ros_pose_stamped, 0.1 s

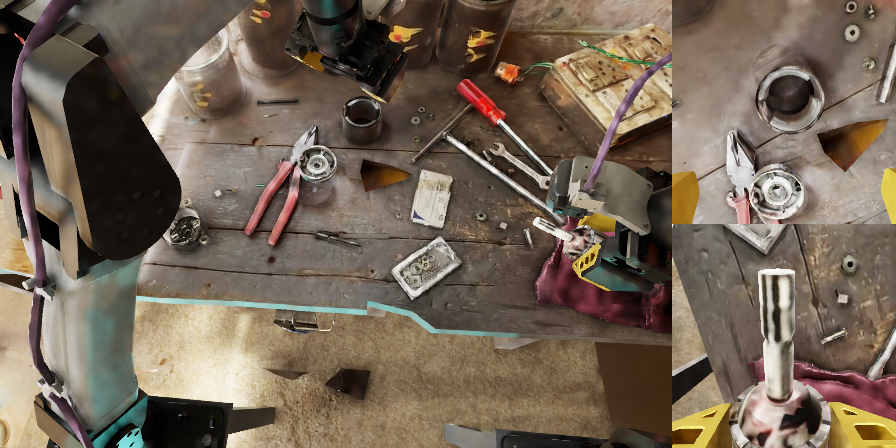R 228 -230 123, 7 33 -94, 97 -26 -2, 40. L 434 36 142, 20 -11 -97, -48 -88 0, 81. Camera 54 3 547, 39 8 -92, 9 -100 -5
right_pose: {position: {x: 0.2280, y: -0.2305, z: 0.1229}, orientation: {x: -0.782, y: -0.599, z: -0.129, w: 0.109}}
right_gripper: {position: 0.0396}
left_pose: {position: {x: 0.4343, y: 0.0365, z: 0.1422}, orientation: {x: 0.962, y: -0.247, z: 0.113, w: 0.029}}
left_gripper: {position: 0.0806}

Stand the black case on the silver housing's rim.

right_pose: {position: {x: 0.2280, y: -0.2305, z: 0.1227}, orientation: {x: -0.782, y: -0.599, z: -0.129, w: 0.110}}
right_gripper: {position: 0.0000}
left_pose: {position: {x: 0.4484, y: 0.0219, z: 0.1055}, orientation: {x: 0.963, y: -0.238, z: 0.121, w: 0.032}}
left_gripper: {position: 0.0815}
